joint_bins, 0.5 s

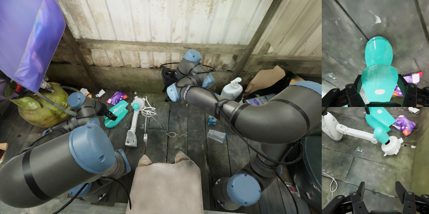R joints -53 -107 -103 -52 114 -66, 492 -1 161, -13 44 -89, 97 25 -2, 67. L joints -58 -80 -147 -35 70 247, 398 322 83, 28 -21 -94, 60 80 0, 75. Camera -81 -9 983, 52 3 -86, 5 -100 -1

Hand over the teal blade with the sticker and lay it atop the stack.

126 129 128 126 128 126 194 134 122 122 137 126 136 103
